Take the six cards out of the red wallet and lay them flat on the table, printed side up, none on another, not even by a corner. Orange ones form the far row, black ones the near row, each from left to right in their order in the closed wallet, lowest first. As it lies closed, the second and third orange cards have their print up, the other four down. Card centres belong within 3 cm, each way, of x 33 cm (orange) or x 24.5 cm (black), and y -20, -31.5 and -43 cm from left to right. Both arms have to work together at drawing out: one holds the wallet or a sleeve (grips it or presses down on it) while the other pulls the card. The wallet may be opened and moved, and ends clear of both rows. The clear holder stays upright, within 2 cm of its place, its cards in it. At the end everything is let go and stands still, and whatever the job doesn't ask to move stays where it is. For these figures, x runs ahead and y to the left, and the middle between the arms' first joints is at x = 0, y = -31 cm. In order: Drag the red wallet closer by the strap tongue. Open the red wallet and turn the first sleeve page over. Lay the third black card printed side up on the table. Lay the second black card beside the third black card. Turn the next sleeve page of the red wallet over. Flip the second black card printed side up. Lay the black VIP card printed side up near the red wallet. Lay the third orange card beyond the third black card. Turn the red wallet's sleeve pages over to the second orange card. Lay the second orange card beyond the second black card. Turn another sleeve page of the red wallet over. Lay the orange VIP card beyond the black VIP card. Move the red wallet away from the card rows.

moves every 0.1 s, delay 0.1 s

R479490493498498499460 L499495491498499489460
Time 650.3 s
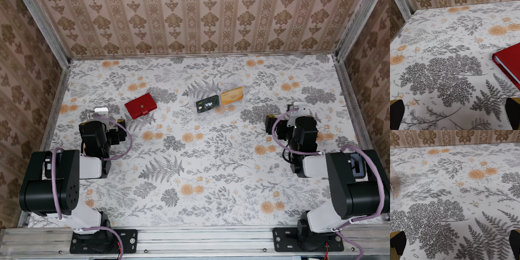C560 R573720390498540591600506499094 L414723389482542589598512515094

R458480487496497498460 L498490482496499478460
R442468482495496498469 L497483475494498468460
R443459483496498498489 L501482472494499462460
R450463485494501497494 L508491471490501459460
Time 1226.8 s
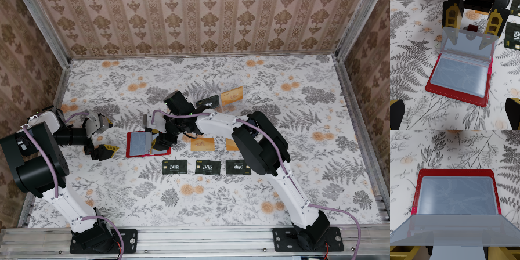C560 R455732376423563496494500600045 L427719372579555528534499406094

R485494497499500497500
R484494496499500496500
R485499496499500494500
R487503496499501493500
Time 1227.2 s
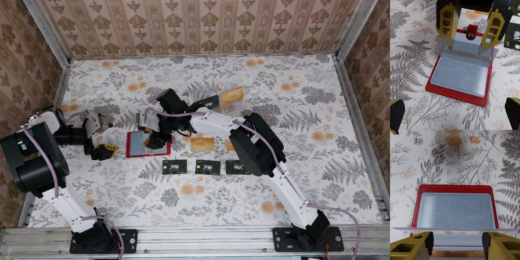C560 R449729375423564496493499600045 L427719372579555528534499406094

R488508497499501492500
R489512497498501492500
R492516498498501492500
R496518498498501493500
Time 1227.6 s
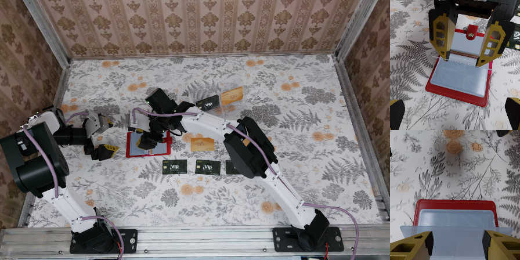C560 R443729375426567496493498600045 L427719372579555528534499406094

R501519498498501493500
R503518499499501495500
R503512500500501496500
R503508500
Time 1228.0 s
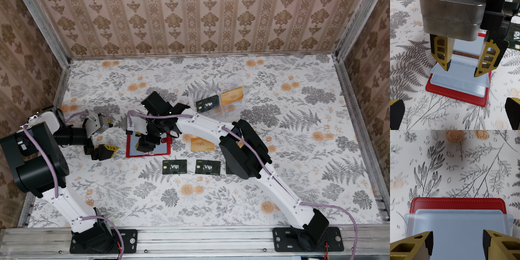C560 R442734374430571496494500600045 L427719372579555528534499406094

R504494500500500499500
R505481499
R512469500500500502500
R517457502500500505500
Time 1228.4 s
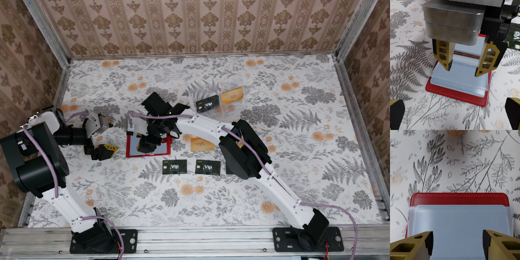C560 R443735374432573495494501600045 L427719372579555528534499406094

R528449502501500508500
R536443504501499511500
R533445507503499513500
R530458510505498517500
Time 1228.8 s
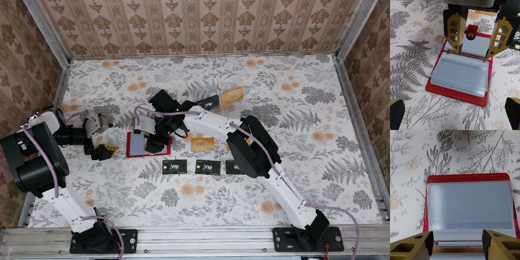C560 R452730373432573493496506600045 L427719372579555528534499406094

R529475507506497517500
R531489504505496517500
R527491507507496518500
R518482508509495517500
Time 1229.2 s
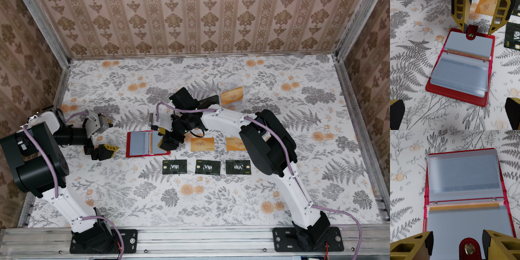C560 R464732374428569493499509600045 L427719372579555528534499406094

R510477508510495517500
R504473506511495517500
R502474504510495516500
R502477503509495514500
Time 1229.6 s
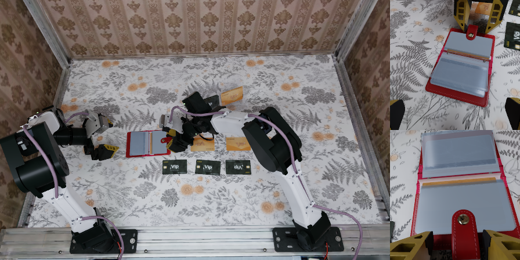C560 R469736375423563493498509600045 L427719372579555528534499406094

R500479504509496512500
R500482503508496511500
R500483502507496510500
R501485502506497509500
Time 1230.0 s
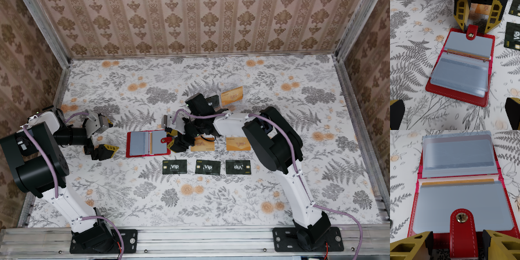C560 R469736375420559494497506600045 L427719372579555528534499406094

R503489502506497509500
R504494501505497508500
R504494501504497507500
R503494501504498507500
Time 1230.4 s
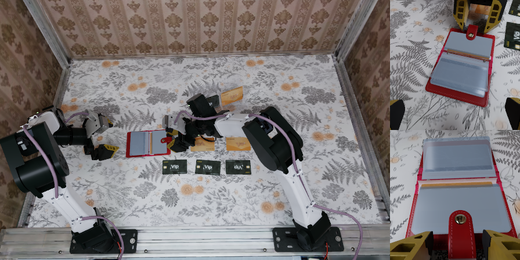C560 R469736376418556495496504600045 L427719372579555528534499406094

R503495500503498506500
R504496499503498505500
R504496499502498504500
R504496499502498504500
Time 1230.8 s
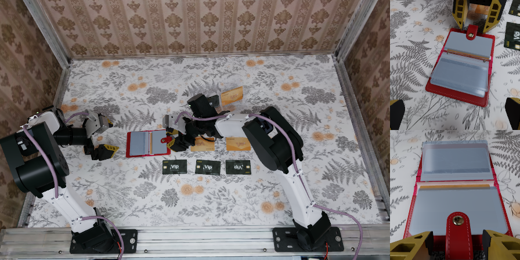C560 R469736376417555495496502600045 L427719372579555528534499406094

R504496499502498504500
R504496499502498504500
R504496499502498504500
R504496499502498504500
R504496498502498504500
R503496499501498503500
R501494500502498503500
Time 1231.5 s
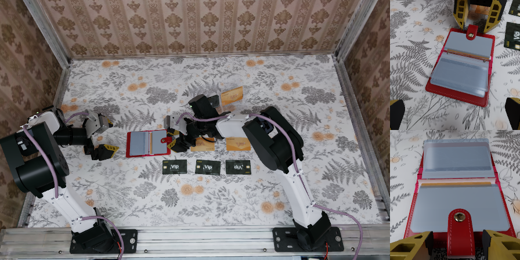C560 R470736376416554495496503600045 L427719372579555528534499406094

R500492500502498503500
R500493501502498503500
R500493501503499502500
R500494501503499502500
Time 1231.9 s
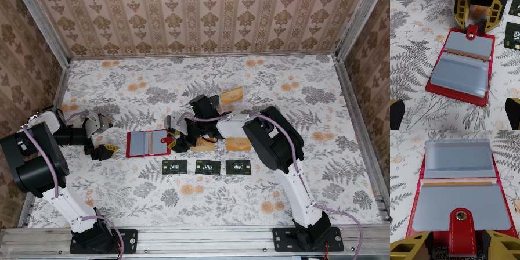C560 R470736376416553494495503600045 L427719372579555528534499406094

R500494501503499502500
R500494501502499502500
R500494500
R500495500
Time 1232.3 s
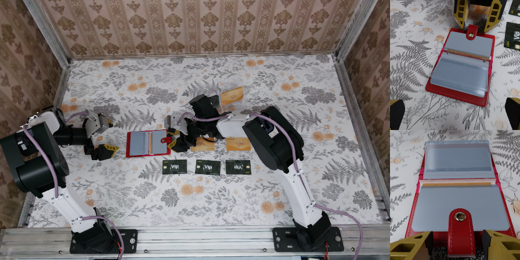C560 R470736376415553494495503600045 L427719372579555528534499406094

R499496501502499502491 L514505501500506501500
R498497501502499503491 L527509503500512501500
R498497501502499503482 L538513504500517501500
R499498500502499503482 L541517506500519502500
R500499500501499502482 L536518508501518502500
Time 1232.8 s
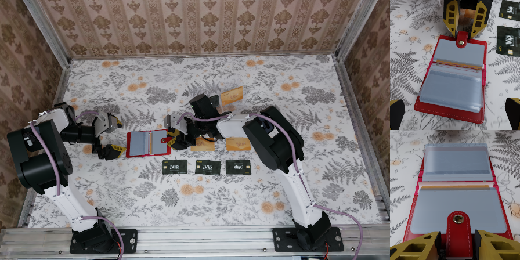C560 R469735376415552495495501600027 L436721372581555518523497403094

R500500499500499502485 L532517508502516503500
R500500499500499501485 L520513507502511503500
R500500499500499501491 L512514506502506503500
R500500499500499501491 L506515507503503503500
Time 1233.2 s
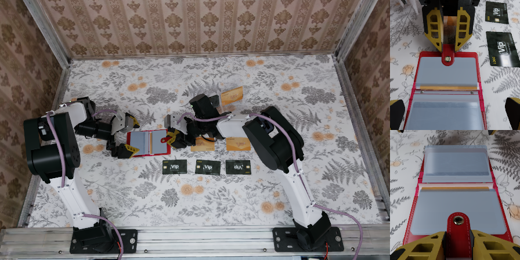C560 R469735376414551495495501600021 L447724372583555505508496400094

R500500499500499501491 L506517507503502503500
L509520505501502503500
L510522503
L510523501
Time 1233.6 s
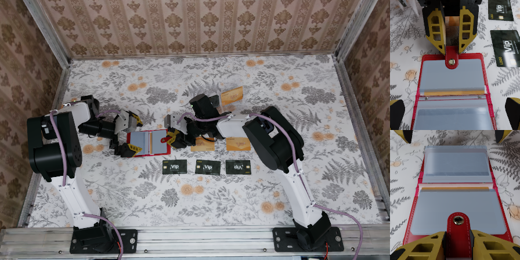C560 R469735376414551495495501600021 L449725374583555505506500400094

L506520500
L505519501
R501502499 L505519501
R501502499 L507520500
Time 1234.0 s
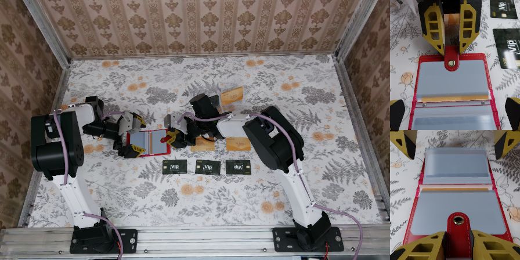C560 R469734376414550495494501600021 L451728375583556505506500400094

R501502499 L507520499
R501502500 L507519500
R501502500 L505517500
R501502500 L504516500
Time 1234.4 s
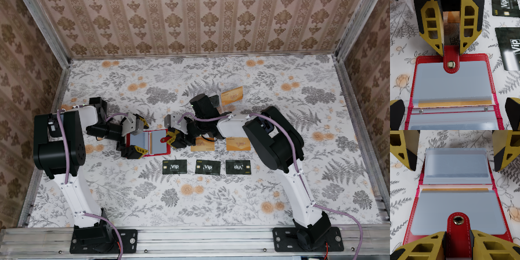C560 R469734376414550494494501600021 L453730375583556505506500400094

R501502499 L503515500
R501502500 L502514499
R501502499 L502513498
R501502500 L501513498
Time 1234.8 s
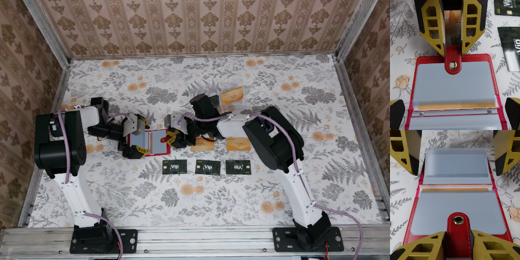C560 R469734376414550494494501600021 L454731375583556505506500400094

R501502500 L501512498
R501502499 L501512498
R501502499 L501512498
R501502500 L501512498
R501502500 L501512498
R501502500 L501512498
R501502500 L501511498
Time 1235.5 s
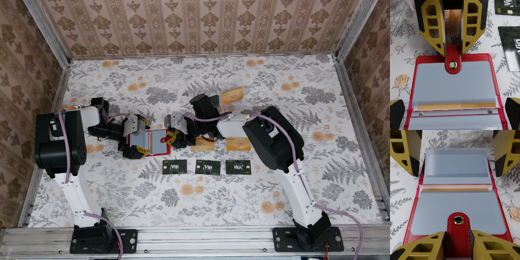C560 R469734376414550494494501600021 L454732375583556505506500400094

R501502500 L500507499
L500503500
hold
hold
